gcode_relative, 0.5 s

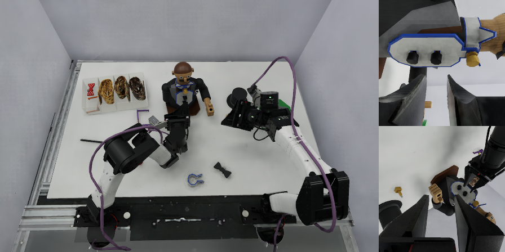R 309 -164 159, 54 58 -61, -17 79 60, 41. L 406 6 128, 99 10 4, -4 0 100, 27. Camera -170 17 962, 50 -3 -87, -2 -100 3

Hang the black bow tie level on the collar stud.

T1 G91 G1 X-41.7 Y4.1 Z-27.1 A-8.7 B14.4 C-12.9 S67.5
T2 G91 G1 X0.0 Y0.0 Z0.0 A0.0 B0.0 C0.0 S28.0
